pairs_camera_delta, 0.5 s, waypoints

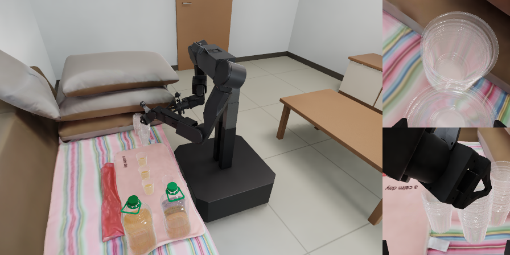R -146 -106 1575, -90 41 -13, -35 -53 77, 84. L -310 -53 1593, -60 25 76, 57 -54 62, 59. Base. Camera 1018, 0 -83 -56

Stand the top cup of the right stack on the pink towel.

R: position x=+0 y=+0 z=+0 rotation rx=+0.0 ry=+0.0 rz=+0.0 grip=+1 | L: position x=-1 y=-17 z=-12 rotation rx=+0.7 ry=+0.1 rz=-0.9 grip=-2
